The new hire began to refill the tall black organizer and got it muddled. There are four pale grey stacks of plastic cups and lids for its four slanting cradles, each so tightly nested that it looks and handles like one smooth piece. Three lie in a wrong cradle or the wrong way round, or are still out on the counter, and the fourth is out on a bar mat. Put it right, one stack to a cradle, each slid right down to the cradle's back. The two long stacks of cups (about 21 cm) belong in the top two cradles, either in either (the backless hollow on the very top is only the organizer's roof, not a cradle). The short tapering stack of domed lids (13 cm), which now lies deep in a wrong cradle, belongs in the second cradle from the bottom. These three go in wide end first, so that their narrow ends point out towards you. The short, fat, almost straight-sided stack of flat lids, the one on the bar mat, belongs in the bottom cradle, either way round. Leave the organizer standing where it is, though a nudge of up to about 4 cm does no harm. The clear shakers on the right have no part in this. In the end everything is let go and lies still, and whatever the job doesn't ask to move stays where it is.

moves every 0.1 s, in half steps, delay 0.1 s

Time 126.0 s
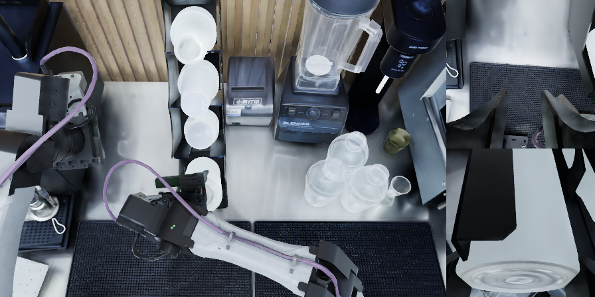C564 R485696326506570571491430570075 L433657330502582558600494505031

R500504504
R499508508
R499512512
R498516516
R498522520
R498522520
R497526524
R497530528
R496534530
R496538532
R498540536
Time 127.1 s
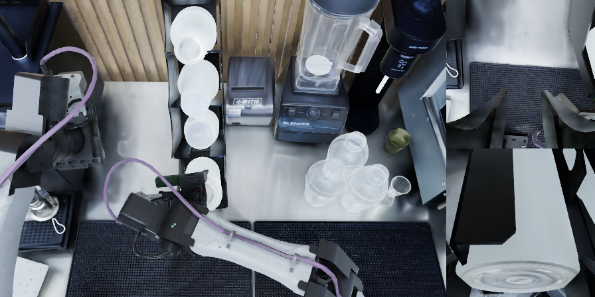C564 R485696326505571570491430571076 L433657330502582558600494505031

R498540534
R498540534
R498540534
R498536530
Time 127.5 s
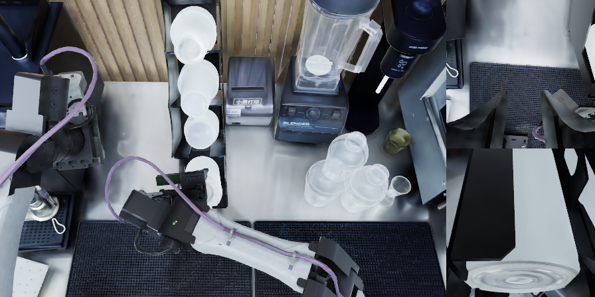C564 R484698328505571570491431571076 L433657330502582558600494505031

R498534528
R500500500500500500490
R500500500
hold
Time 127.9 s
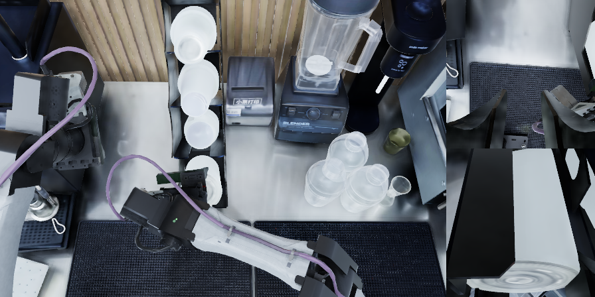C564 R484699329505571570491431572076 L433657330502582558600494505031

hold
R500500500500500500514
R500500500500500500512
R500500500500500500511
hold
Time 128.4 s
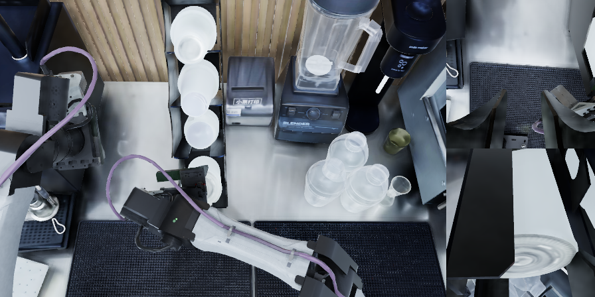C564 R484699329505571570491431572086 L433657330502582558600494505031

hold
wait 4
R510486481499502496500
R521474462495504489500
R515448441495502491500
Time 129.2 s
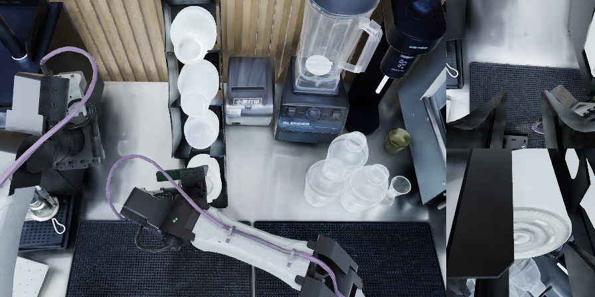C564 R485699329505572570491431572086 L433657330502582558600494505031

R507432426495500491500
R493426414497496496500
R487426414496496498500
R497456441
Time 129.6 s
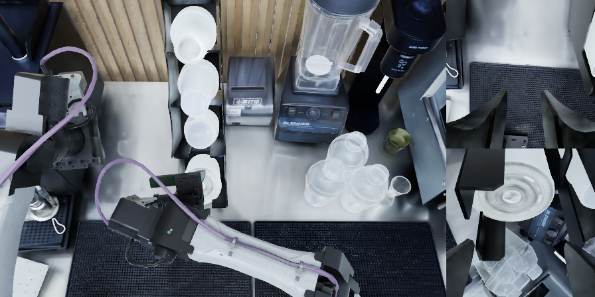C564 R483686320503572569492431572087 L433657330502582558600494505031

R510490465497500490500
R522516483496502485500
R515518490496502487500
R513516492497502490500
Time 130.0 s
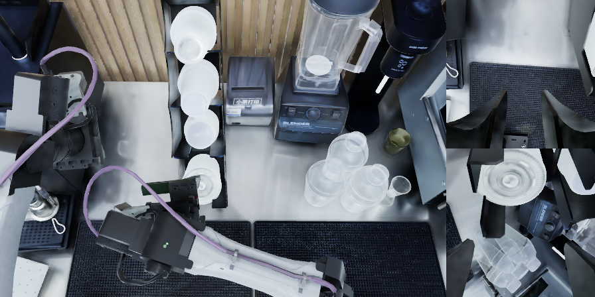C564 R482681315502572569492431572087 L433657330502582558600494505031

R509514491497502492500
R507512493499500494500
R503512494
R500508496
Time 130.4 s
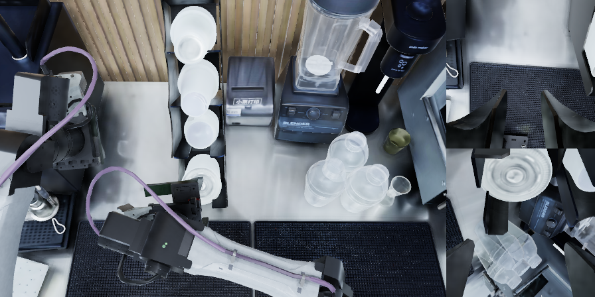C564 R483682315505573569490432573087 L433657330502582558600494505031

R496498498
R496498498
R496498498
hold
hold
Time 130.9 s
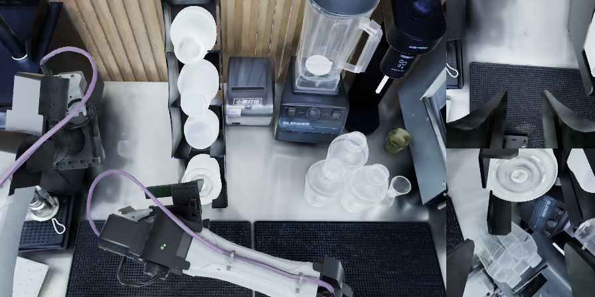C564 R483683314506573569489432573087 L433657330502582558600494505031

hold
hold
hold
hold
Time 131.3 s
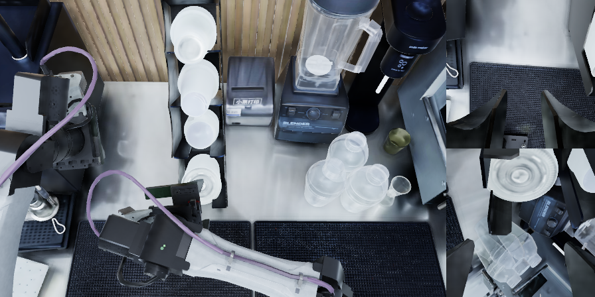C564 R483683314506573569489432573087 L433657330502582558600494505031

hold
hold
hold
hold
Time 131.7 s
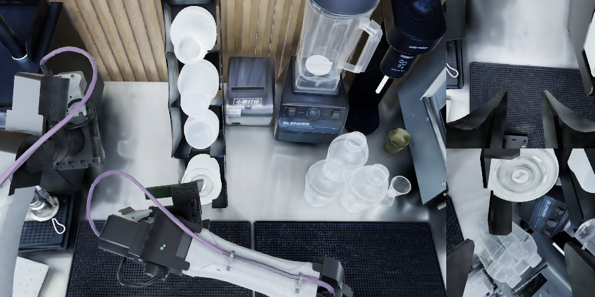C564 R483683314506573568489432573087 L433657330502582558600494505031

hold
hold
hold
hold
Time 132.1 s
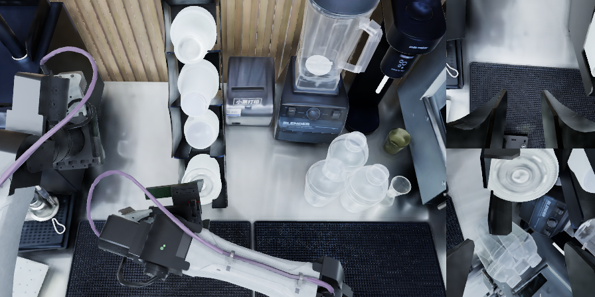C564 R483683314506573568489432573087 L433657330502582558600494505031

done
